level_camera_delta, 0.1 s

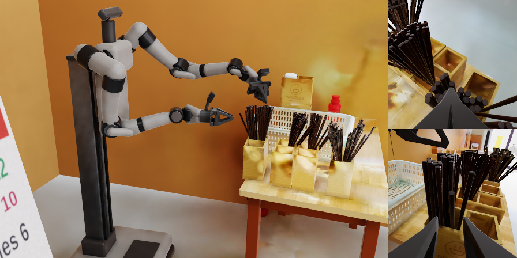R 161 583 1744, 100 3 -4, -4 -9 -99, 28. L 313 513 1762, 26 48 -84, -96 0 -29, 0. Base. Camera 826, 0 34 94, 100 0 0

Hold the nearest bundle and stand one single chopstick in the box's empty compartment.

R507499502499502497501 L502506497501500500500 B500500500
